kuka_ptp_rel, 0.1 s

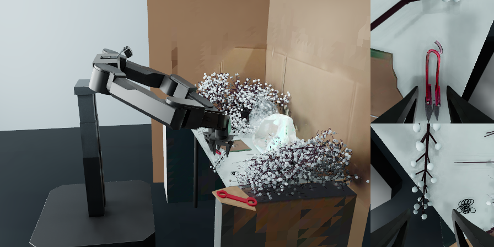R joints -71 40 90 -68 -71 29 66, 512 -253 73, 4 6 -100, 87 -50 0, 58. L joints 67 0 -95 43 68 -23 -58, 527 -56 13, 5 -16 -99, -95 -32 0, 39. Camera 138 -1757 787, 13 93 -34, 99 -13 0

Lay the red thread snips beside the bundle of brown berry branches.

R: GRIP(60.2)
L: PTP_REL {A1 0.02, A2 -0.04, A3 -0.02, A4 0.09, A5 -0.02, A6 -0.03, A7 0.05}
L: GRIP(30.5)
